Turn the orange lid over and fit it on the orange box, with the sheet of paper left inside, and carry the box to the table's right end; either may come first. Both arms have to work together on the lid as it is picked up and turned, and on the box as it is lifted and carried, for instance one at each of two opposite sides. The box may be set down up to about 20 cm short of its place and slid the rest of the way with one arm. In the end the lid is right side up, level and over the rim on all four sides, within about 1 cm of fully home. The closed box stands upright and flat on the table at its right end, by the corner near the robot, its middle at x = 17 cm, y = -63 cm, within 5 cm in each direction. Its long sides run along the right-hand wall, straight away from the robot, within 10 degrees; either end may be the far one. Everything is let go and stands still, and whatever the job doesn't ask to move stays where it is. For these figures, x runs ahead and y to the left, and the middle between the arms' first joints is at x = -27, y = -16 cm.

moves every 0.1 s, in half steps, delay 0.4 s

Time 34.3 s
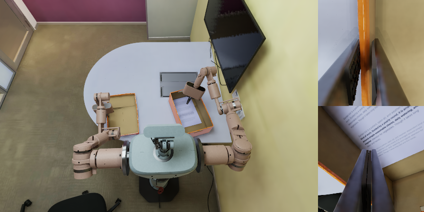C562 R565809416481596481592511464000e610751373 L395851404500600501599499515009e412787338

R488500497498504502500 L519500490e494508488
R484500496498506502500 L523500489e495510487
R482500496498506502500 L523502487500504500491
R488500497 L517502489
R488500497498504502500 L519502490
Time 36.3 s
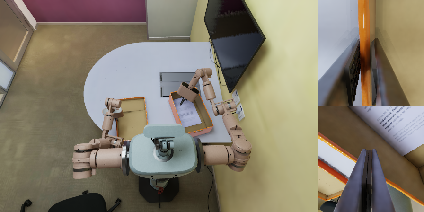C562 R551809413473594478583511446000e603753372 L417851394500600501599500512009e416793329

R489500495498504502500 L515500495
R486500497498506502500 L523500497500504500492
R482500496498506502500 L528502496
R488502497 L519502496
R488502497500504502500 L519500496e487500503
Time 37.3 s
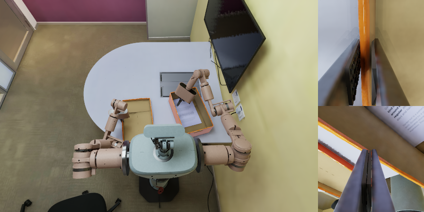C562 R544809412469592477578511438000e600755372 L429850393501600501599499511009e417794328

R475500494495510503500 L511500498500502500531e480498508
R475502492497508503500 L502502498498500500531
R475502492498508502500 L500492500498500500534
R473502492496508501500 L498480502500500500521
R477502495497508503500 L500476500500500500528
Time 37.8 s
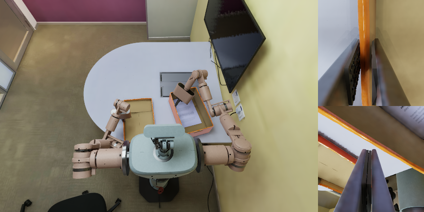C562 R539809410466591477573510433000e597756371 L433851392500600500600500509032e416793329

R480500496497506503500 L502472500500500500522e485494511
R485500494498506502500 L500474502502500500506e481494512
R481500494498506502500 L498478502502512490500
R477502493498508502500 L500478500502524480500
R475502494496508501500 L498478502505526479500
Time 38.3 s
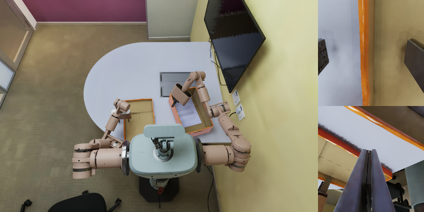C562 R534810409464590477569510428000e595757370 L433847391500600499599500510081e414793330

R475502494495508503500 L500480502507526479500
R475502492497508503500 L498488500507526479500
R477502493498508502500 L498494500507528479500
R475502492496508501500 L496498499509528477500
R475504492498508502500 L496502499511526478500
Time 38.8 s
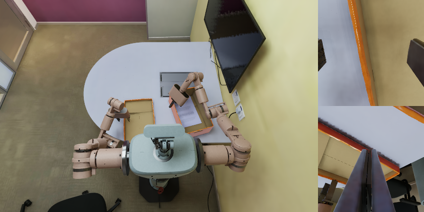C562 R529810408461589477563508423000e592759368 L434841391515599501598485489081e407792330

R477506493498508502500 L492504500511524480500
R477506493497508503500 L492502500511524480500
R477506493495508503500 L490502500513524480500
R477508493496508501500 L490502500515524479500e476502478
R477510493498508502500 L490502498517524479500e478502479
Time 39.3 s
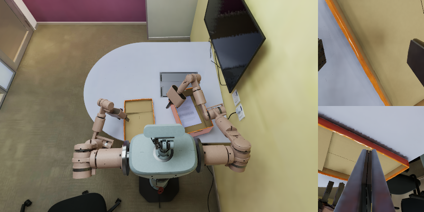C562 R522811406458588478556507418000e589761366 L434840392538593504585467459081e396793326

R477512493498506502500 L490502498515522479500
R477512493497506503500 L488502499517522479500
R477510493497508503500 L488500499519522482500
R479514491496508501500 L488500499519520482500
R479514491496506501500 L490502500519520480500
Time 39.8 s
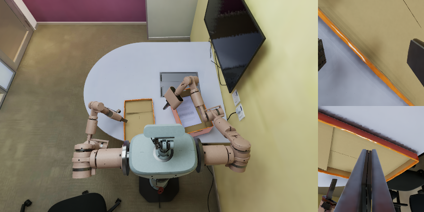C562 R517813404455587479551505414000e586763364 L432840392555583506566461436081e389793321

R487508495 L492502498511510488500
R489508495498504502500 L492500498509508490500
R484510496498506502500 L494498501518516486500
R487508495e507504497 L493500503513510489500
R487506495500504502500e508504500 L494500501511508488500
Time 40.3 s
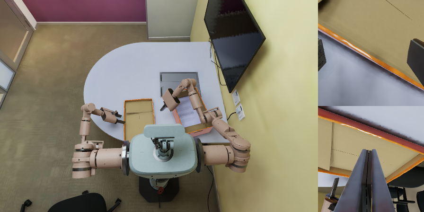C562 R511816402452585479545504411000e584766362 L430841392570571508546464418081e382792318

R489510495500504502500 L494500499515510489500
R488510497498506500500 L494500501513510489500
R491506496 L498500502508506492500
R493506496 L498498502508504494500
R493508496498502502500 L498498502512508492500
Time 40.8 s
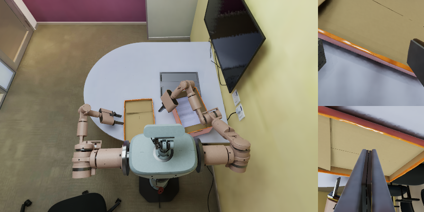C562 R508818402451585480542504409000e584767361 L429841391577563508533471410081e380791317

R491506496 L496500501510506492500
R493506496500504502500 L496498501508504492500
R492504498e510502502 L498500500508504494500
R494504499e511496507 L498500500505504495500
R498504500498502500500 L498498502505504495500
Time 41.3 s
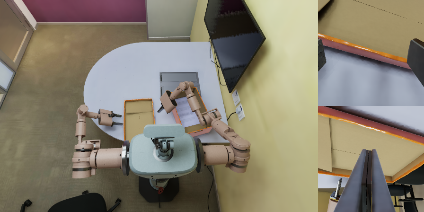C562 R506820401450584480539502408000e583768360 L428842391583555509524478405081e378790317

R496504499 L500498502505502495500
R496504499 L500500502505502495500
R496502499 L498500500507504495500
R495502497 L498498502505502497500
R495502497500502500500 L500498502505502497500
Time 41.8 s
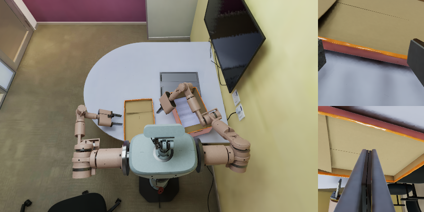C562 R504822400449584481538501407000e584768360 L428842391586551509521482404081e378789318

R496502499 L500498500505502497500
R496504499498502502500e509498504 L498500500505502497500
R496504499e511498505 L500500500505502495500
R498504500 L500498500503502495500
hold
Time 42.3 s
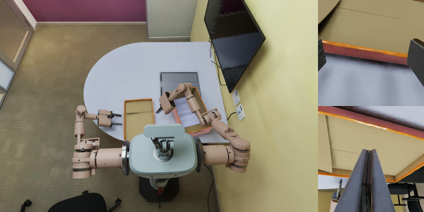C562 R503822399449584481537501407000e584768360 L427842391588547509517487402081e378789319

R498500500 L500500502507504495500
R496502499500502500500 L500500502514506491500
R497502497 L498498502515506489500
R497502497 L498498502512504491500
L500498502505502495500
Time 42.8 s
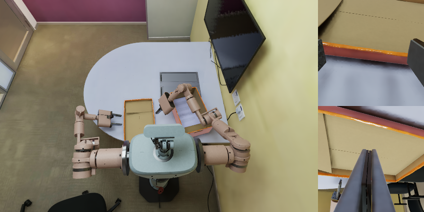C562 R502823399449584481536501407000e584768360 L427842391590543509513493401081e377788321

hold
hold
hold
hold
R499528506500504502500e494510490
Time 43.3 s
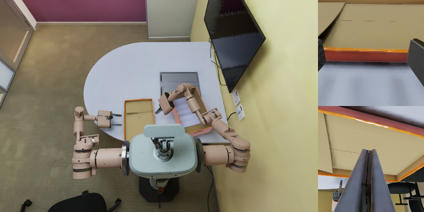C562 R502823399448584481536501407000e584769359 L427842391592537510511499401081e377786324

R502596511500506502500e480530469
R509648498e471542455
R509628479497504497500e476534460
R504558482e490518479
R498512491
hold
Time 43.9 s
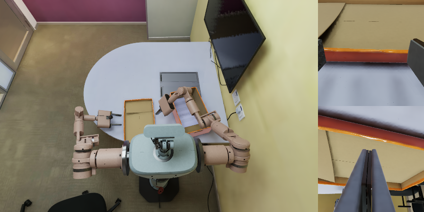C562 R503841401448583483534502406000e582772356 L427842391592537510511499401081e377786324

hold
hold
hold
R498502500 L502508502
R496504501 L503516503
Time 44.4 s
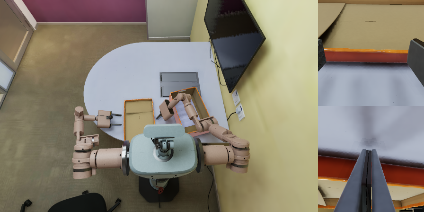C562 R504849398449584482532500405000e579776352 L427842391592537510511499401081e377785325

R494504501 L505516503
R496504499 L505512503500502500500
R496502499 L503512503
R496504499 L503512503
R496504499e511498507 L503512503
Re513498507 L503510503500502500500
R498502502 L503508503
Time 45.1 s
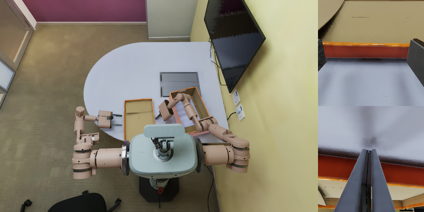C562 R502849398448584482532500405000e579775352 L427845392592537509510500400081e377784328

R500504502 L503506503
R496502499 L504504501
R494502501 L506502501
R494502501 L508502502
R494500499 L508502500
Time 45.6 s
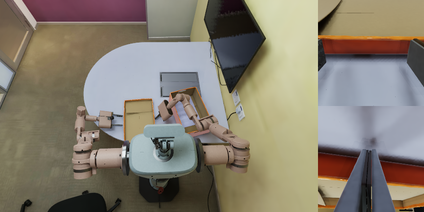C562 R501850398448584482532500405000e579775353 L428848392593537508509500400081e378782332

R496500499 L504502499
R496500501e509496506 L504500501
R494500501e511496507 L506500501
L506500501
R496500501 L506500499
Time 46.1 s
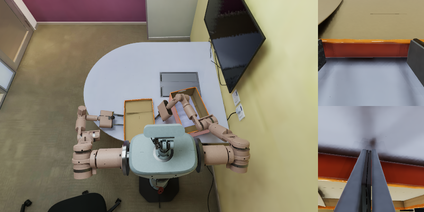C562 R500850398448584482532500405000e579774353 L430847393593537508509501400081e378782332

R494500499 L506500499
R494498499 L504502499
R494498501 L506502499
R492498500 L508500500
R490498500 L508500500
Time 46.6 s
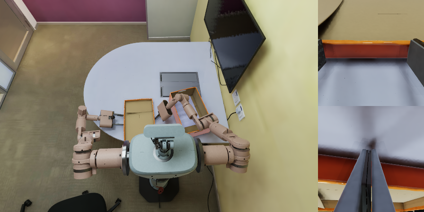C562 R500851398449584482533500405000e580773354 L430847394592538509509501400081e379782331

R490498500 L508500500
R487498501 L510500500
R487496501e507496506 L510500500
R490496500e509498506 L510502500
R492498500 L508502500
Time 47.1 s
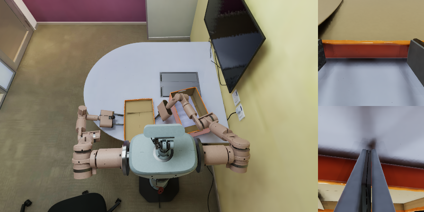C562 R500851399450585482533500405000e580772355 L430847394592538509509501400081e379783331

R490496500 L510500500
R490496500 L510500500
R490496500 L508502500
R490496500 L508500500
R492496500 L510500500
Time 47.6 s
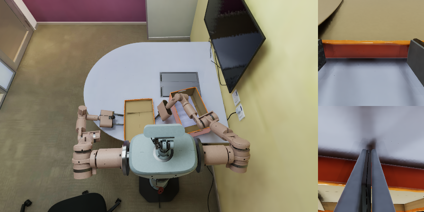C562 R500851399450585482532499405000e580771356 L430847394592538509509501400081e379783331

R490496500 L510502500
R490496500 L508502500
R490496500 L511502498
R490496500 L510500500
R492496500 L510500500
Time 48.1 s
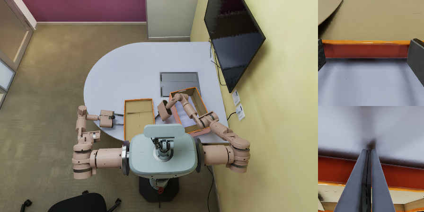C562 R500851399450585482532499405000e580771356 L430847394592538509509501400081e379783331

R492496500 L510502500
R490496500 L510502500
R490496500 L510500500
R490496500 L510500500
R492490500499500504500 L513494499
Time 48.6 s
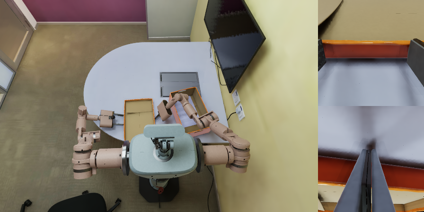C562 R500851399450585482532499405000e580771356 L430847394592538509509501400081e379783330

R492482500499500506500 L516486500498500498500
R494474499498500508500 L516480500499500494500
R496468499498500508500 L516472500499500494500
R494464499498498508500 L515468499501500494500
R494468499500498508500 L515474499501502494500
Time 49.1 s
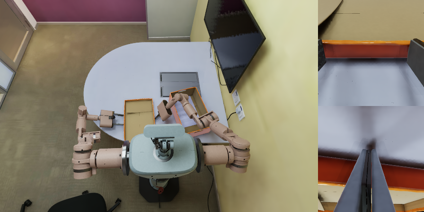C562 R501850398450585482532499405000e581772356 L431847394592538509509500400081e379784329

R494468499498500508500 L515474499499500494500
R494466499498498510500 L516468502499500494500
R494464501498498510500 L516470500501500494500
R494468501498500508500 L515474499501500494500
R494468499498500508500e517498508 L516472500497500493500
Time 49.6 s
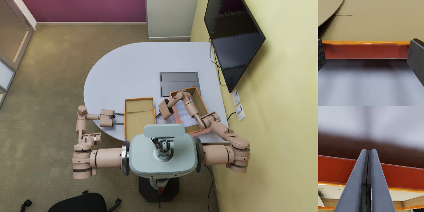C562 R502845398447583480533499406000e584773356 L432841393593535509509499400081e380786326

R494464499498498508500e519496508 L516470500495500493500
R496464501500496508500 L518468500495500493500
R496468501500498508500 L518472502497500495500
R496468499498498508500 L518474502495500495500
R496464499498498510500 L518472500492500492500
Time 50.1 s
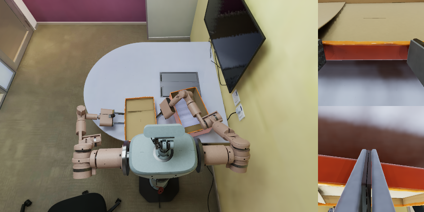C562 R504838397444580478534498406000e588773357 L434834392595530508510497401081e380787324

R496462501498498510500 L518468502492500492500
R494466501498498508500 L518472502491500494500
R496466501500498508500 L518472500491500494500
R496464501500498508500 L520470501489500493500
R496464501498500508500 L522470501487500493500
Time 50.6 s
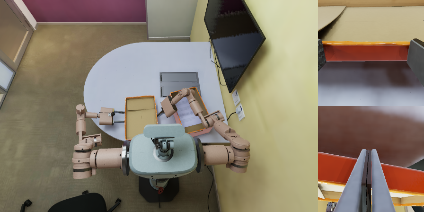C562 R506832397441577475536498407000e590773358 L436828392596527507510491401081e381788324

R496468499498500508500 L520474501489500493500
R498468500500498508500 L522472501487500493500
R498466502498498508500 L524470501483500492500
R498466502498498508500 L524470503483500492500
R498468502500498508500 L524474501485500494500
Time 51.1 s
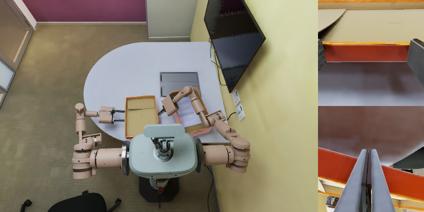C562 R507824397438574474537498407000e592772359 L437820392597523505510478403081e381787325

R498468502500498508500 L524474501483500494500
R500466502498498508500 L527472500481498494500
R500464502499498506500 L527470500479498493500
R495474503 L525480499487500493500
R497474503501500506500 L524480501487500495500
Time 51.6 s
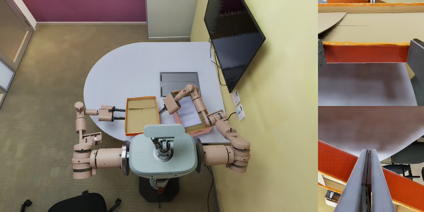C562 R509819397436571472538498408000e594771360 L439814393598519503509464407081e381787326

R500468502500498508500 L528474502477498493500
R500470502501498506500 L529476500479498493500
R502470502499500506500 L531476501477498493500
R503468503499498506500 L533472501471498493500e528510502
R501474504 L529480498480500496500e526510502
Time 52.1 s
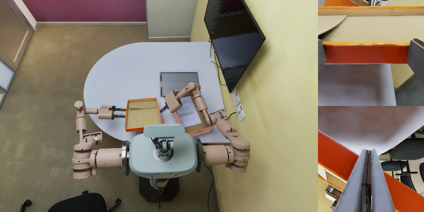C562 R511812398434569470540498408000e595770362 L441808393599514502509445417081e383787327

R499474504 L529482500481500494500
R499470504 L530476503469498493500
R501470506 L532474503464498494500
R500472508 L532474503466498494500
R500472508 L532476505467498492500
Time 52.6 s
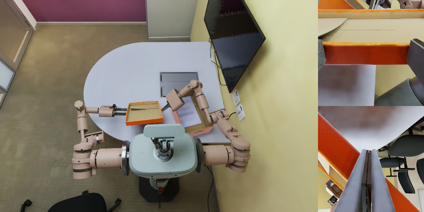C562 R513807398433568468541497409000e596768363 L444803393600510501508429430081e385788327

R500472508 L532476505467498492500
R500476508 L532478503466498494500
R500476508 L532478503466498494500
R500478508 L532480503466498494500
R502480509502498500500 L532480505466498494500
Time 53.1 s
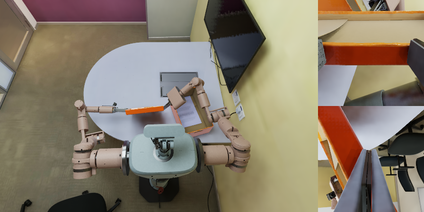C562 R515801400433568469541498409000e597765365 L446797395600505502505408462081e386788327

R502480509 L534480506466500494500
R502480509504500501500 L532482505466500494500
R502482509 L534484506466498494500
R502484509502500498500 L534486506466498494500e530512496
R499488504 L530490503482500498500e529510500
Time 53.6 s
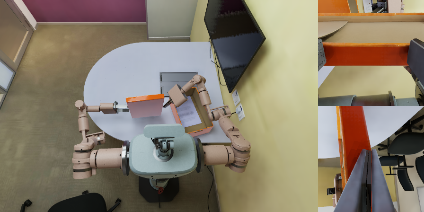C562 R518796402434568469541498409000e598762367 L448794396600502503502400495081e387789327

R494492501 L526492502
R492494500 L522496501
R491494502 L523498499
R491494502 L523498499
R492494500 L521496499
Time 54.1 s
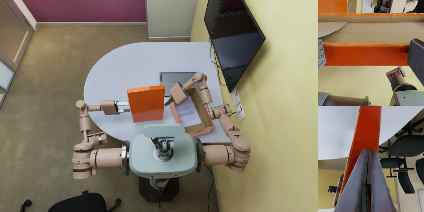C562 R519794403435570470541498409000e599760369 L450792397600501505500401513081e389789327

R490496500 L520496501
R490494500 L520498501
R490494500 L521498499
R490494500 L521498499
R489494502 L520498501
R489494502 L520496501
R490494500 L521496499
R495492503 L526494502484498496500
R501488506502498500500 L532492505468498495500
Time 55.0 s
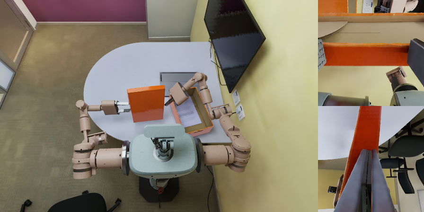C562 R520794403435570470541498409000e599760369 L450792397600501505500401513081e389790327

R505488507 L536490506466498494500
R506490510502500498500 L539492507466498496500
R510494509503500497500 L541496507466498496500
R512496509505498497500 L544498506468498497500
R512496509 L544498506466498496500
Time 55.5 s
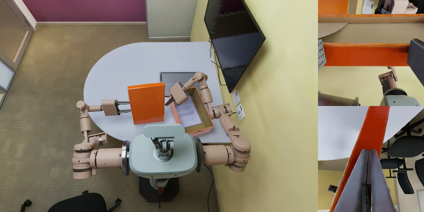C562 R521794404437571470541498409000e600759369 L452791398600500507497406535081e390791326

R512496509502500498500 L546498506466498496500
R516498510503498497500 L548498507466498496500
R516498510 L548500507466498496500
R518498510502498498500 L550500507466498496500
R518498510505498497500 L550500507466498496500
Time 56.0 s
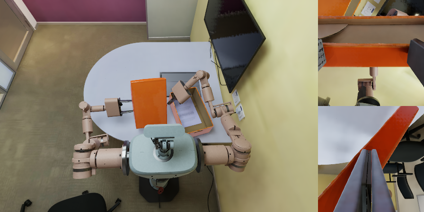C562 R526794406440574471541498409000e601757371 L457792399600500510494421561081e393792324

R518498510 L550500507468498497500
R519500508502498498500 L550502507468498497500e539508501
R511498507 L542500505480500498500e534506502
R511498507502498500500 L540498505482500498500
R515500507504498499500 L544498506474498498500
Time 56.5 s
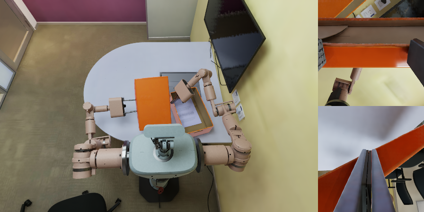C562 R534795409444578472543498410000e604754372 L464793401599502513490449585081e397794323

R513500507 L542500503480498498500
R515498506502498498500 L542500503482500498500
R517500506 L546502504478500497500
R519500506502498498500 L548502505476498497500
R507498504 L536498502486500499500
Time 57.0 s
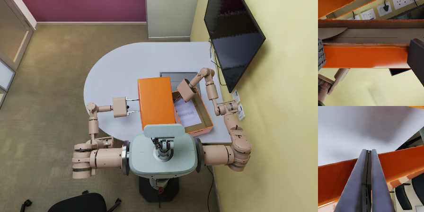C562 R539796411447580473543498410000e607753373 L470794402599503514488467594081e401795322

R509498504502496500500 L536498502490500498500
R515498506502494500500 L542500503484500498500
R520500504502494498500 L547502502482500498500
R514500503 L540500503486498499500
R514498503504494499500 L541500501490498500500
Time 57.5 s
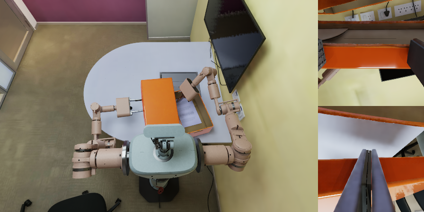C562 R545797412450582473545498411000e610751373 L476795403599505515486484598081e405796321

R518500504504492499500 L545500500490500500500
R520500504502492498500 L547500502490500500500
R516498504502494498500 L543500502492500498500
R514498501502492498500 L541500499494498499500
R518500502502490498500 L543502500e508504494
